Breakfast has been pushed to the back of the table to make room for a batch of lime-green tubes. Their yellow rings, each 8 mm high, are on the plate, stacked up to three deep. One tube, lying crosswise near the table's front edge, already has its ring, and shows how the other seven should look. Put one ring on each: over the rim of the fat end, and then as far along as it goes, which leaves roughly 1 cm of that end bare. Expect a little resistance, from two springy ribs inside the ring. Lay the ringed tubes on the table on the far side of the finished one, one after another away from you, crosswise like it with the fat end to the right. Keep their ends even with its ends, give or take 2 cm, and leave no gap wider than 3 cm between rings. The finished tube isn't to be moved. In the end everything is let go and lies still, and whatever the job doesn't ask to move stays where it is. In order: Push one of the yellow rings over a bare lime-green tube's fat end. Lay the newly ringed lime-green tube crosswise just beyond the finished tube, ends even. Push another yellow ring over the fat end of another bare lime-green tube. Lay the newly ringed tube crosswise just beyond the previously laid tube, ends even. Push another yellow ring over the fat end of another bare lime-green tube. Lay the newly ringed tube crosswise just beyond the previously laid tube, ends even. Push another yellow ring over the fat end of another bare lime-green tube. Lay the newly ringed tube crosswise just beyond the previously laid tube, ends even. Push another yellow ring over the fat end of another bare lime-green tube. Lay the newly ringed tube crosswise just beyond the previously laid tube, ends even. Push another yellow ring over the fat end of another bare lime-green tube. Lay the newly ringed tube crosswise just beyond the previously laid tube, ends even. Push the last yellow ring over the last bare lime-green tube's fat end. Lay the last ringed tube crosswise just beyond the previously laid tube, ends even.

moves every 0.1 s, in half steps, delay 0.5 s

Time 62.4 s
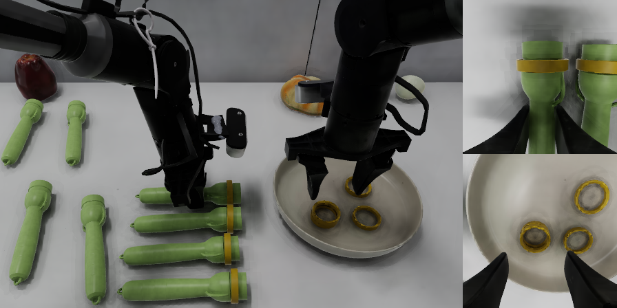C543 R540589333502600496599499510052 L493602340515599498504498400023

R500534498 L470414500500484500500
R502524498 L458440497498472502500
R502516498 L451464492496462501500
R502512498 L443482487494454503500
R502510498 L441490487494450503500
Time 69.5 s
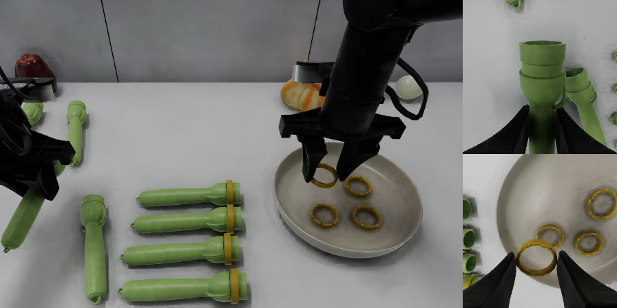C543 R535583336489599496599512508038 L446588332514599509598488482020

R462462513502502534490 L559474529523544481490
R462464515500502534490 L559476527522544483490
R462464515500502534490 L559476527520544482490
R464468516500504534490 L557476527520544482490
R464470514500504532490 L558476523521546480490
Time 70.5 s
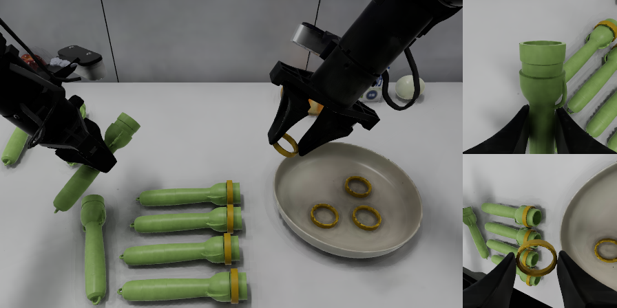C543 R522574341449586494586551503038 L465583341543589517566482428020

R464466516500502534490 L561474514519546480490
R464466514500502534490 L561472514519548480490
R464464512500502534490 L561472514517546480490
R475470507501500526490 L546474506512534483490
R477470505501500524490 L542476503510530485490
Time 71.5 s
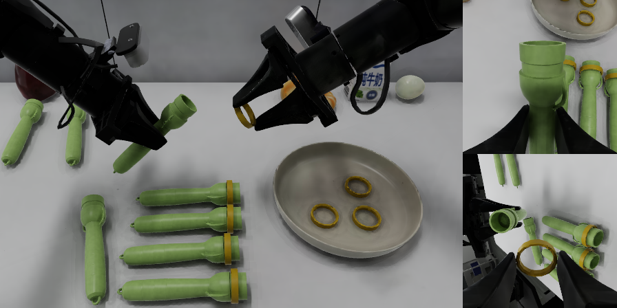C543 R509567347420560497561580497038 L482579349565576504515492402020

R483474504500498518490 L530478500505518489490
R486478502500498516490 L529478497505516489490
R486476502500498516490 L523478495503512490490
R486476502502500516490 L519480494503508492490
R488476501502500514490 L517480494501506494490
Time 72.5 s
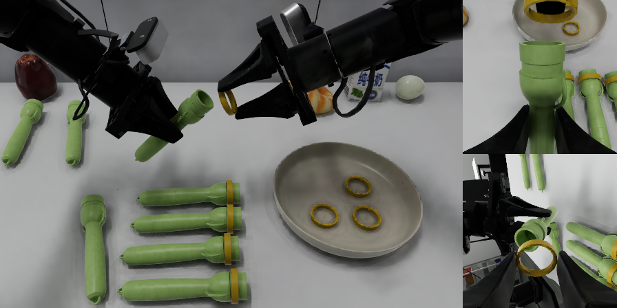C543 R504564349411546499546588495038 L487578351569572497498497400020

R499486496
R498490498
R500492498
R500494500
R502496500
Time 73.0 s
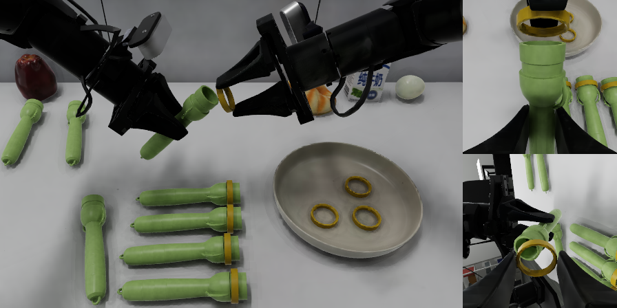C543 R503564349411545499545589496038 L489576350571570495496498400020

hold
R498496504498496498490
R495494507498494498490
R491502507498494498490
R490518503497496496490
R488526499495498495490
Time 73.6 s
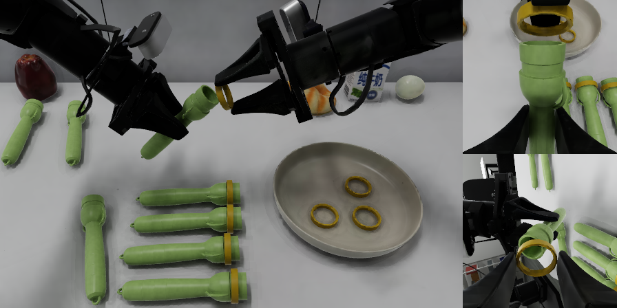C543 R503563349410543498543590496038 L489576350571570495495498400020

R486528500
R480522500
R478518501
R477514503
R479512505
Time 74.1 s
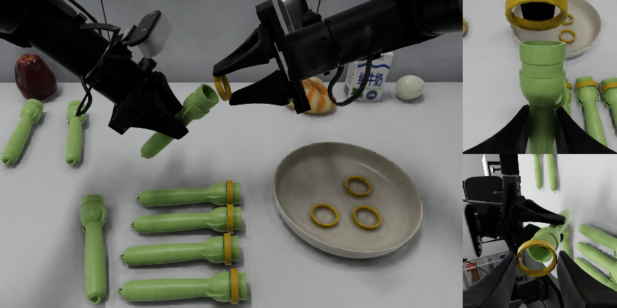C543 R502561350410543497543590497038 L489576350571570495495498400020

R481512506500502482490
R481512506500502470490
R483512504499502460490
R487510504499504456490
R487514504502504454490
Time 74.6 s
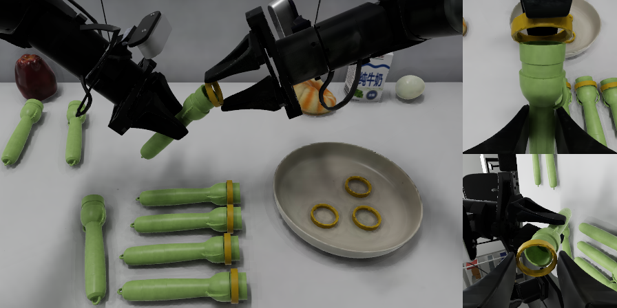C543 R500562350410543495543590497038 L489576350571570495495498400020

R487516504502504454490
R487518504502504468490
R486520502500502482490
R488520502499502494490
R490516503
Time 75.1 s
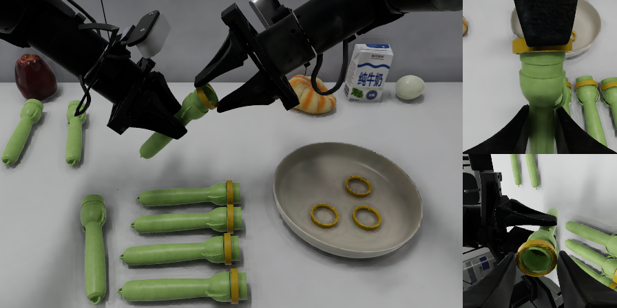C543 R498563350423563493564577496038 L489576350571570495496498400020

R491514505
R493514505
R494512503
R494512503
R494510503
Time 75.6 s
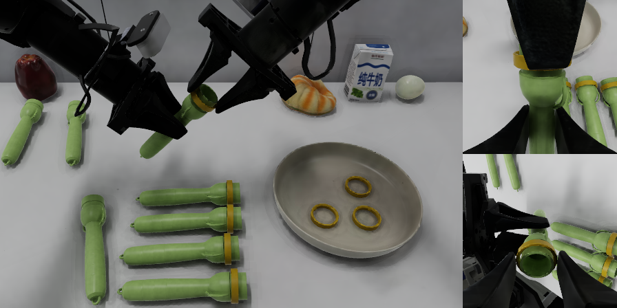C543 R497564350432573494573568497038 L489576350571570495495498400020

R496506503
R498504502
hold
hold
hold
R500502502502500498520
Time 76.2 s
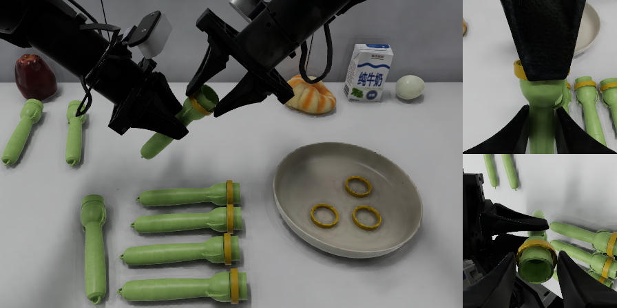C543 R496566350432573493573568496038 L489576350571570495495498400020

R500502500500500498520
R500502500500500500513
R504498502
R505496505
R504496502
R504496502
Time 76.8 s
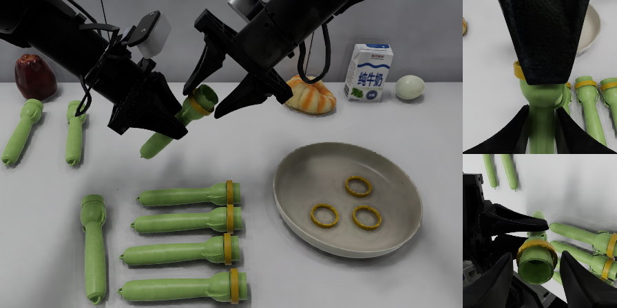C543 R495566349433574493574567496055 L489576350571570495495498400020

R516480500 L492506503501500506490
R530464500 L483514504501498512490
R557458497501500494500 L489518505503496525490
R577456493501498488500 L495520507504494535490
R572466491499498488500 L501514510506494533490
R572500489498496480500 L502510512506494533490
R572530489499496474500 L500510514506494535490
R570544488500496470500 L498510516506492533490
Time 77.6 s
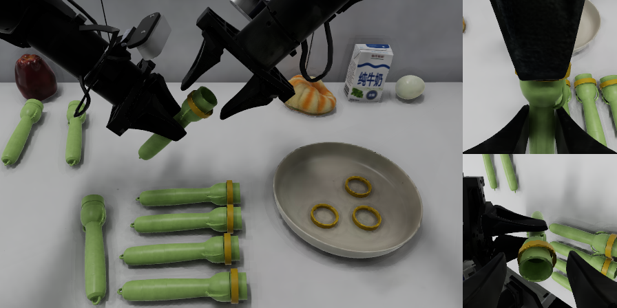C543 R499563350433574495574567496056 L488578350568573495495497400020

R574548489500494468500 L498516514506492535490
R578548489500494468500 L498520514506492537490
R574544491502494470500 L500520514506492535490
R576544489502494470500 L499518512506494535490
R576546491502494468500 L499518510504494537490
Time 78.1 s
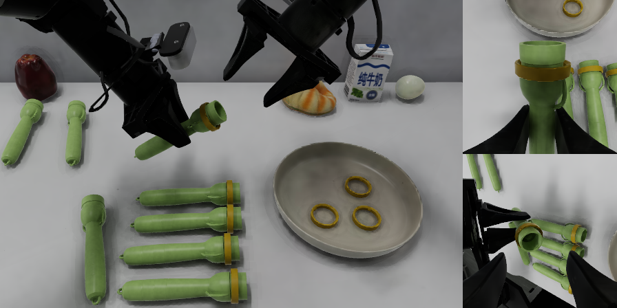C543 R513564350443582495582557498056 L490580350550587497497498400020

R571542493502494470500 L497518508504494535490
R573544497504496468495 L497518508506492535490
R577546497504496468495 L497518510506492535490
R573544499504496468500 L497514512508494533490
R573540499504496470500 L497534510505494527490
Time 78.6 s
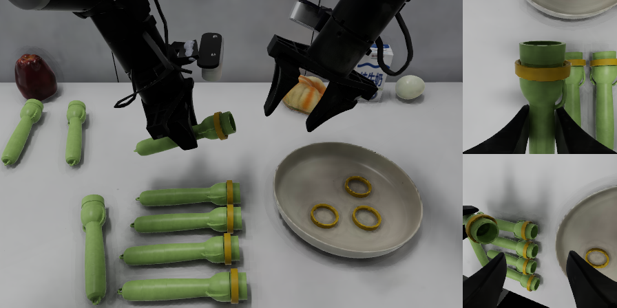C543 R529574348464593493593536502056 L492584351526596501500501400020

R566538500505498472500 L495550509503496523490
R559536499503498476500 L493556509502496518490
R550528500502500480500 L493550509502496516490
R536518498502500486500 L495530511503498510490
R529516497501502488500 L495522511503498504490
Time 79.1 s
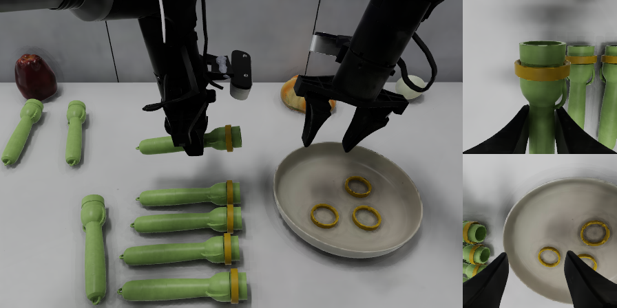C543 R541582348482598493598518506052 L493587352507600504502504400020

R525516497499502490500 L495518509
R522514499499502490500 L495520511
R521514497499502492500 L495524509
R521516497499502492500 L493526509
R521518497499500492500 L493524509
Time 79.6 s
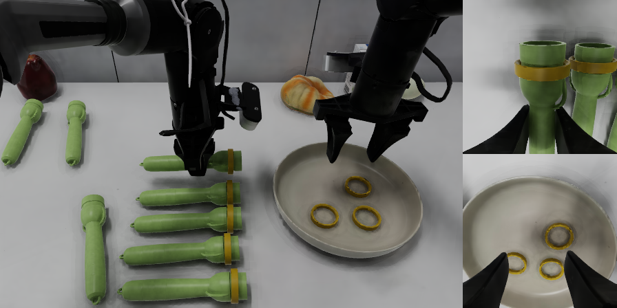C543 R549587347494600495599506509052 L493597351499600502503502400020

R521516497499500492500 L493524509
R519514496499502494500 L493518509
R515512496 L493514509
R511510495 L493508509
R509508495 L493506509
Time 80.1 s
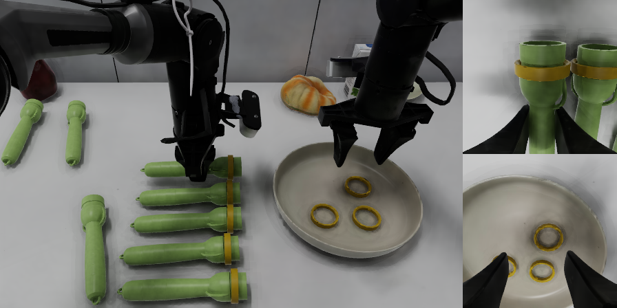C543 R552589348499600496600502509052 L493600351499600502503502400020

R508508497 L493506509
R508508497 L493506509
R506506497 L493506509
R504504497 L495504505
L496502503
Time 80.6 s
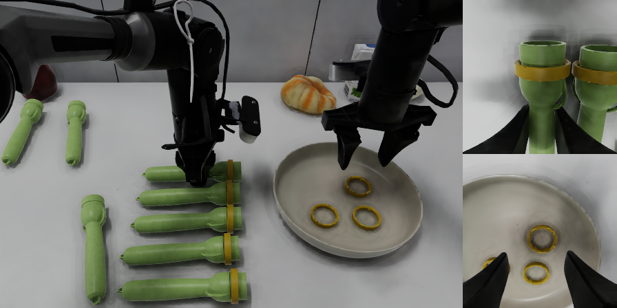C543 R553590348500600496600500509052 L493602351499600502503502400020

hold
hold
hold
R502520500 L500500500500500502514
R504542500 L500500500500500502511
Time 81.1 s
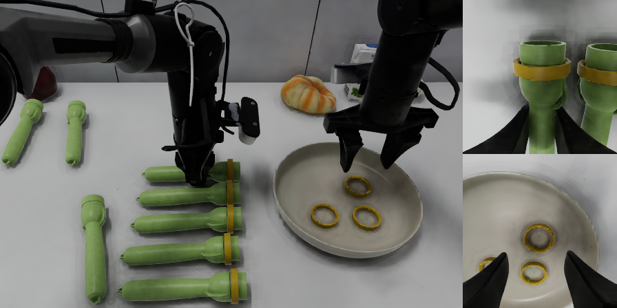C543 R554591347501600496600499508052 L493603352498600504503504400020

R504550500 L500474498500500500507
R502546500 L500450498
R500534502 L492424501504494499500
R500528502 L483406504507488495500
R500522502 L479408505507486493500
R500514502 L456438511503474494500
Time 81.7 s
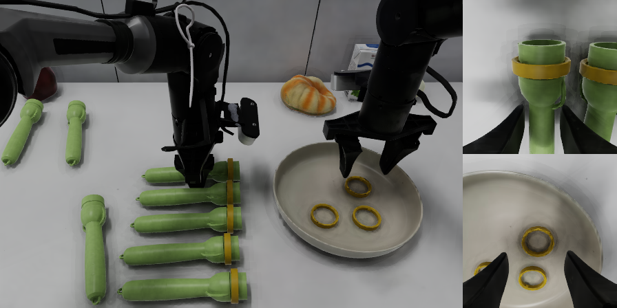C543 R555596347501600495600499508052 L492603352498600504503504400030

R500506500 L436466514498464498500
L421484516494454499500
L417488520494452497500
L419486520497452496500
L421486520499452494500
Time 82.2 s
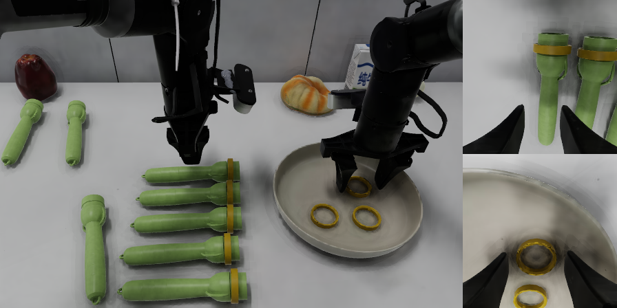C543 R555602347501600496600499508052 L489588354500600508511508401030

L423486521501452494500
L427486521501452492500
L428484525503452490505
L430484526503452490505
L430484528503452490500
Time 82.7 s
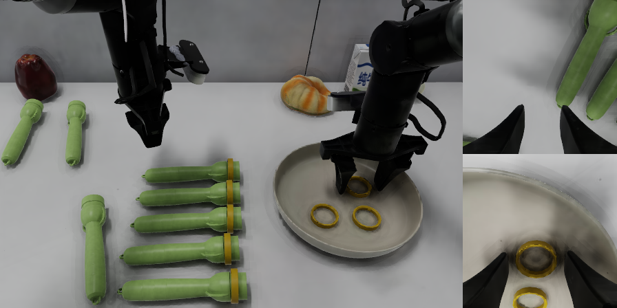C543 R555602347501600496600499508052 L471587359498600506543506410030

L430484528503452490500
L430484528505452491500
L430482530505452493500
L430482532507452493500
L429482534505450491500
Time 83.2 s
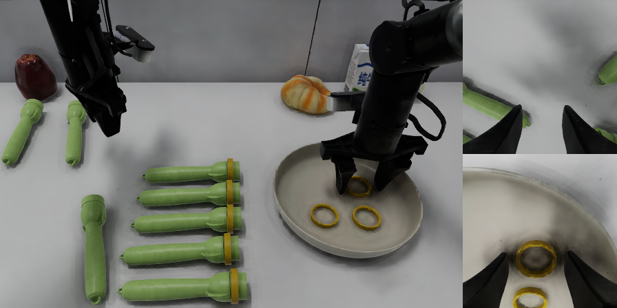C543 R555602347501600496600499508052 L453586364498600506571505430035

L428488529505450491505
L428490527503452490505
L428492527505452491500
L432492526505454491500
L458492517505468493500
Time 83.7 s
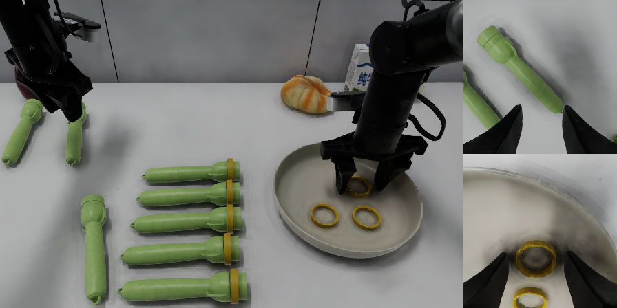C543 R555602347501600496600499508052 L437584370499600509591505458035

L464500516503472494500
L466506516503474494500
L468508516503474494500
L474506513501480494500
L487510508499488494500
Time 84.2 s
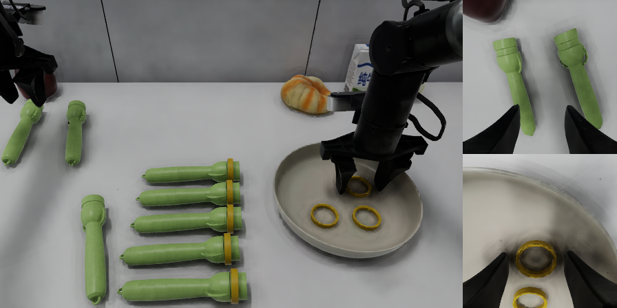C543 R555602347501600496600499508052 L419583376499599513600503491039

L500514504499494496500
L506516501
L508516501497498496500
L508518501
L508518501
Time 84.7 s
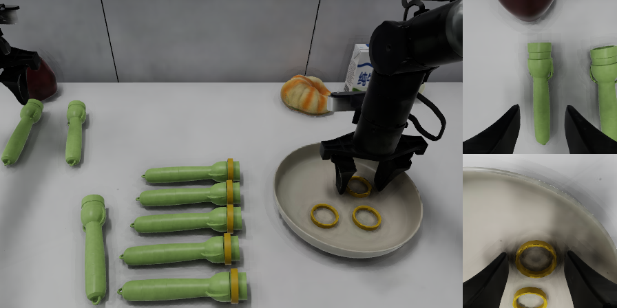C543 R555602347501600496600499508052 L413585378498599514600501505039

L508514503
L508508503500500496500
L508506503
L506504503
L506502503
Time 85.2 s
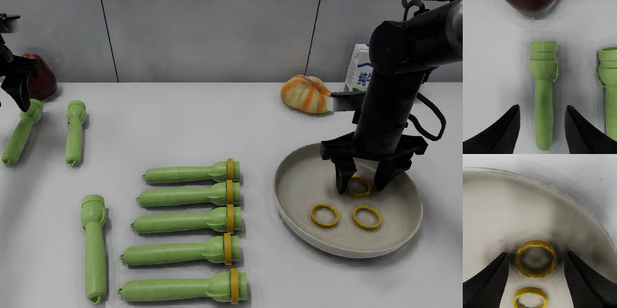C543 R555602347501600496600499508052 L413590377498599511600501506039

L506500503
L506500503
L504500502
hold
hold
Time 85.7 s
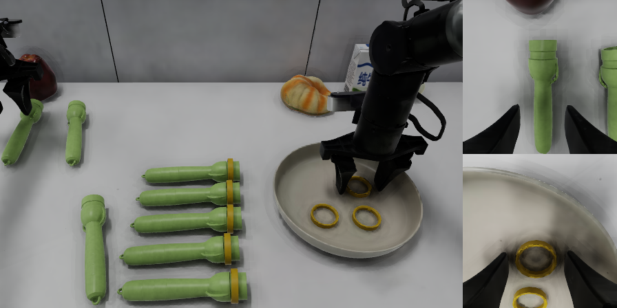C543 R555602347501600496600499508052 L413591377499599510600500506039

hold
hold
R500500500500500500472 L497526506
R500500500500500500472 L495552509500498500500
R500500500500500500486 L495564507
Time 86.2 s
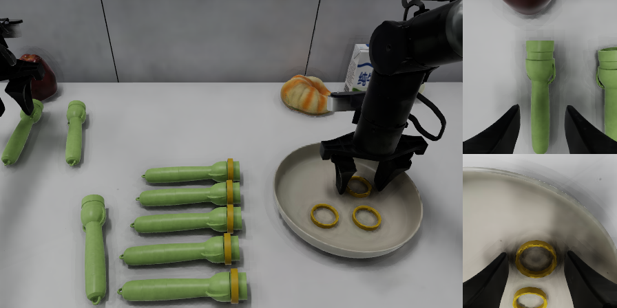C543 R555602347501600496600499508052 L414591378500599511600499506039

R500500500500500500487 L498562502
R500500500500500500487 L498546500
R500500500500500500487 L498532500
L498518500
L500510498
L500506498498500500468
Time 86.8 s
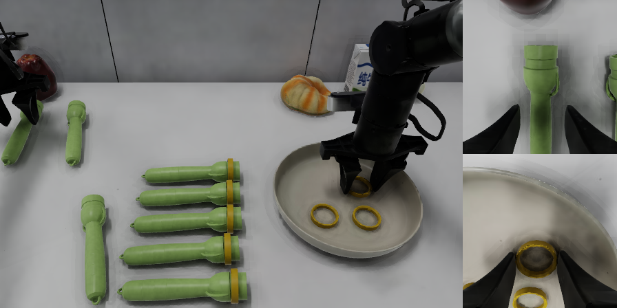C543 R555602347501600496600499508038 L413599379500599511600499507039

L499504496498500500468
L499502496498500502482
L500502498498500500488
L500502498498500500488
L500502498498500502489
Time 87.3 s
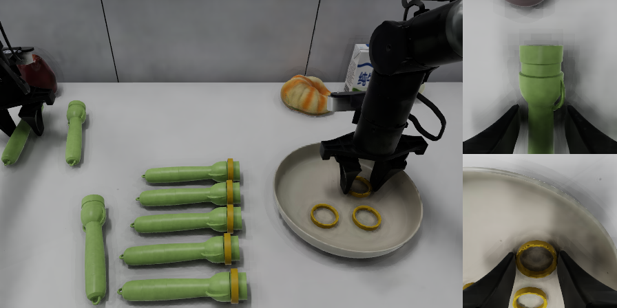C543 R555602347501600496600499508038 L413604379500599511600499507025

R500486500 L500476496
R500474500 L500452496
R500452500 L511418493502508498490
R500434502 L521390493507514495490
R492420501500500504490 L542406489515526490490
R484412500499500510490 L561436483518536486490
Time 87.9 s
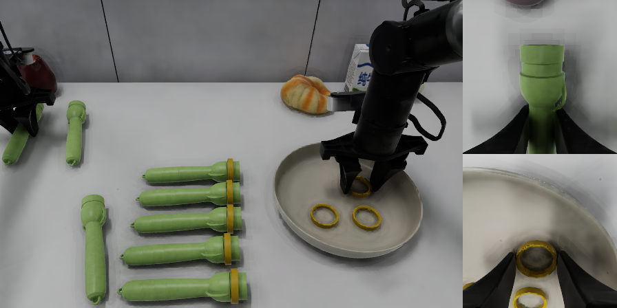C543 R555602347501600496600499508038 L413603379500599511600499507019

R468426498498500520490 L573468477518542484490
R454444496495502528490 L579480480520544484490
R446460497496502532490 L581478482522546485490
R444466497496502534490 L579474482522546483490
R444468499496502534490 L579472482522544483490
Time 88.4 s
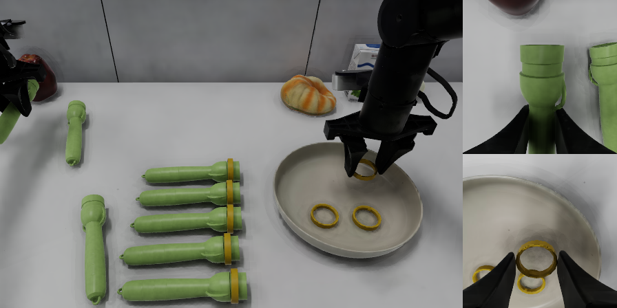C543 R555590348500600498600500508038 L417589376506599514600494496019

R444466499498502534490 L577474481522544483490
R444466499498502534490 L577474479524544483490
R443464501498502536490 L577474479524544483490
R443464501498502536490 L579474480522544485490
R443464503498500536490 L579474480522544485490
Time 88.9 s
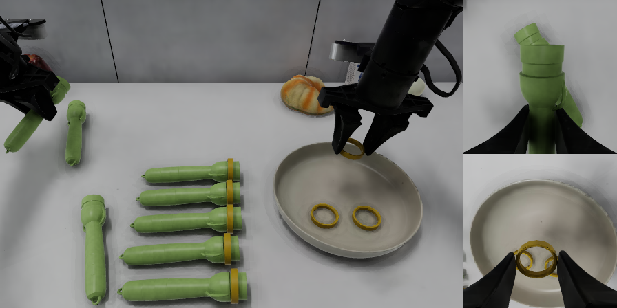C543 R546583348482598496598519506038 L433587370524595520592484466019

R441464501498500536490 L580476476522544483490
R441464501498500536490 L578476475522544483490
R442466499498500536490 L578476475522544483490
R444468499498500536490 L578474473520544482490
R444470499498502536490 L578474469520544482490
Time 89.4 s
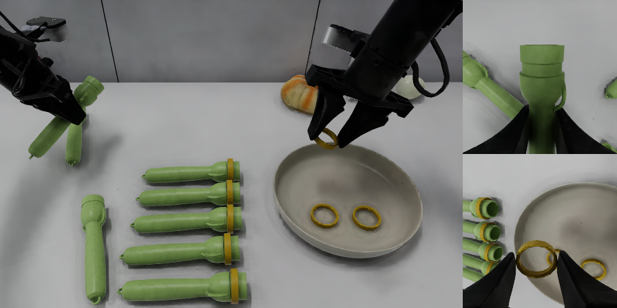C543 R535578349459591496591542503038 L449584365543588521573479435019

R444474499496502536490 L579476465518544482490
R443476501496502536490 L581476464518546482490
R443476501496502534490 L581476464519546480490
R443476501498502534490 L579480461517546480490
R445476501498502534490 L577484463514546482490
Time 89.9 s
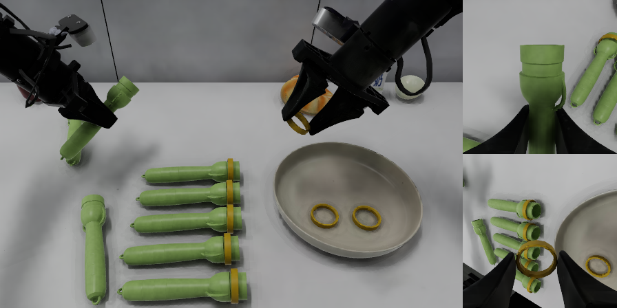C543 R526572349441581496581559502038 L462582362557580519552483416019

R460484501497500526490 L556488473510532487490
R462486499497500524490 L551486476510528487490
R462488499497500522490 L547484480510526487490
R460486497497500522490 L547484480510528487490
R466490498498500518490 L538486483507522491490
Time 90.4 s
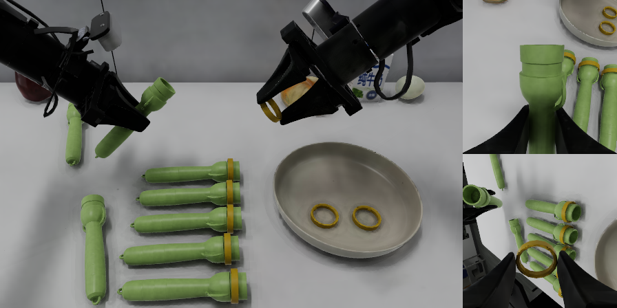C543 R516567349425566497566575499038 L476579356570570509522489403019

R468490498498500516490 L532486484505518491490
R470490498498500516490 L528486485505516493490
R470492498498498516490 L528486485505514493490
R472492499498498516490 L528488485505514493490
R476494497499498512490 L522488489503512492490
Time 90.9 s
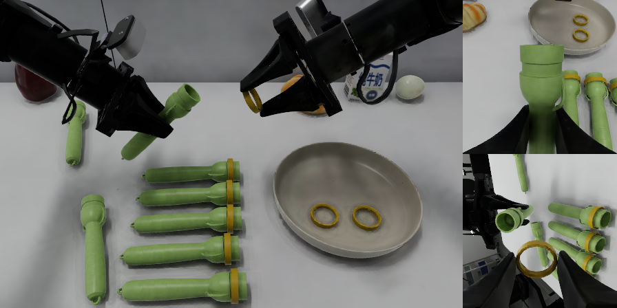C543 R511564350417555498555583497038 L485578352576565500505495400019

R476492495498498514490 L515490490501508494490
R474490495498498514490 L511490493500506496490
R476492495498498514490 L511490493
R480494496497498510490 L511490493
R485498494497498508490 L509492493
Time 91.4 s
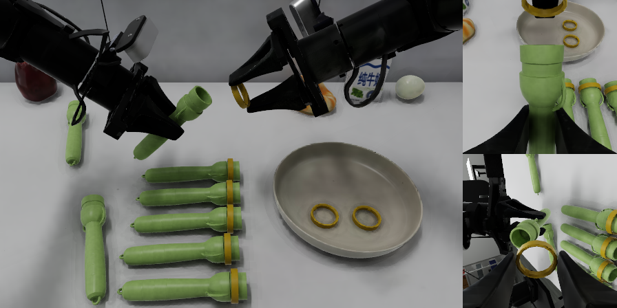C543 R507563351413550499550587497038 L488577351577563497498498400019

R487498494497498506490 L507492495
R489498495497498506490 L504494497
R489498495 L502496498
R491498495
R493500495
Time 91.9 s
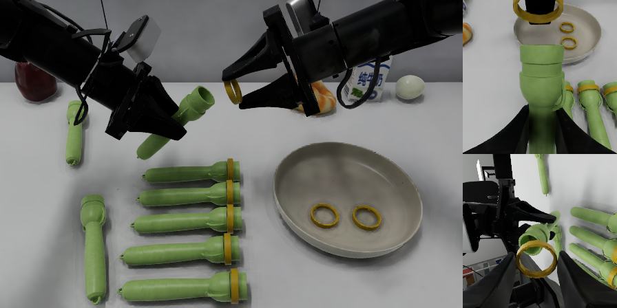C543 R505562351411546500546589497038 L489576350578563496496498400019

R497500496
R499500496
hold
hold
hold
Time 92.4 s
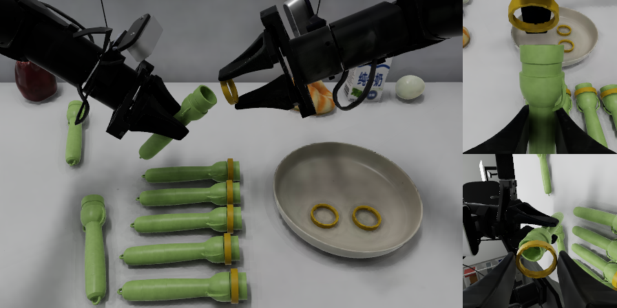C543 R504562351410544499544590496038 L489576350578562495495498400019

hold
R490500497500496500490
R482502496498494500490
R480504496
R482506500
R486508502
R485508506
R485502510
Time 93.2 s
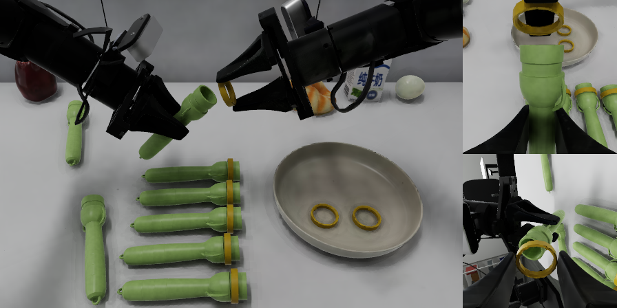C543 R503563350410543497544590496038 L489576350578562495495498400019

R481500510
R477498507
R475498505
R478500501500502486490
R482502500499502472490
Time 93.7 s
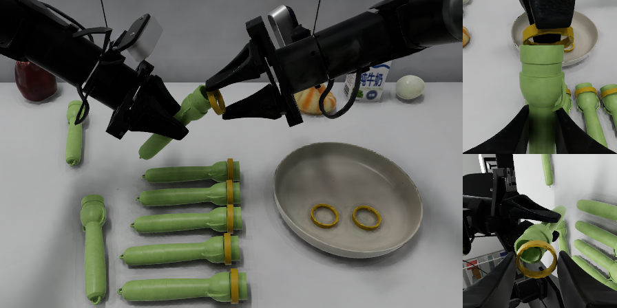C543 R500564349410543495543590496038 L489576350578562495495498400019

R486506500501502460490
R488508501502500454490 L504500499
R488510499502500454490 L504500499
R488514499502500454490 L504500499
R488516499500502468490
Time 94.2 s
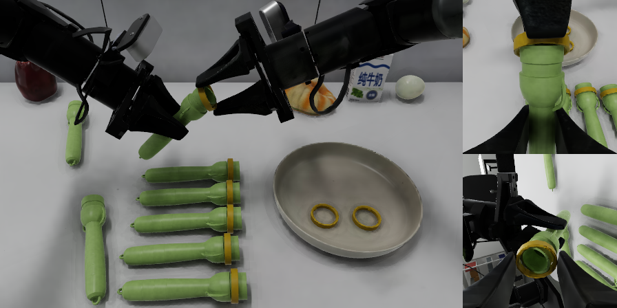C543 R497564350412547495547588496038 L489576350578562495495498400019

R488514499500502484490
R492508501501502494490
R492504501
R492504501
R492504501
